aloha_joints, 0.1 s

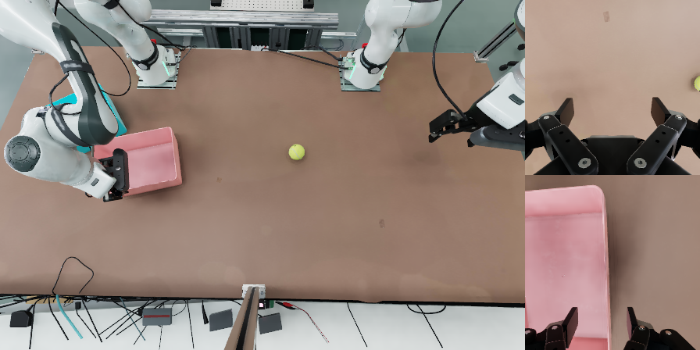R joints 4 24 3 -100 -3 117 -93, 621 -458 175, -12 -2 -99, 97 19 -12, 57. L joints 2 0 -6 -97 3 99 4, 569 495 425, 2 5 -100, -15 -99 -5, 88. Camera 839 30 935, -32 0 -95, -2 100 0
[0.040, 0.006, -0.105, -1.694, 0.050, 1.720, 0.076, 1.00, 0.064, 0.410, 0.054, -1.742, -0.048, 2.035, -1.627, 0.64]

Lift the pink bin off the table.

[0.040, 0.006, -0.105, -1.694, 0.050, 1.720, 0.076, 1.00, 0.062, 0.419, 0.055, -1.760, -0.058, 2.070, -1.656, 0.64]
